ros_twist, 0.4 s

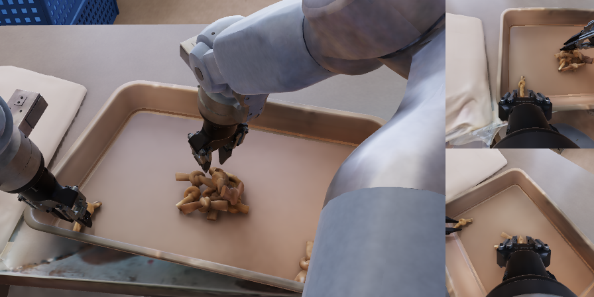R 663 -36 30, 28 23 -93, 64 -77 0, 29. L 546 165 22, 29 -9 -95, -27 -96 1, 33. Camera 0 -198 705, 71 15 -69, 11 -99 -11

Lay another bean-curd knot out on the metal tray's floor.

right_twist: {linear: {x: -0.014, y: -0.011, z: -0.003}, angular: {x: 0.00, y: 0.00, z: 0.00}}
right_gripper: {position: 0.029}
left_twist: {linear: {x: 0.002, y: 0.004, z: 0.001}, angular: {x: 0.01, y: -0.01, z: -0.01}}
left_gripper: {position: 0.034}
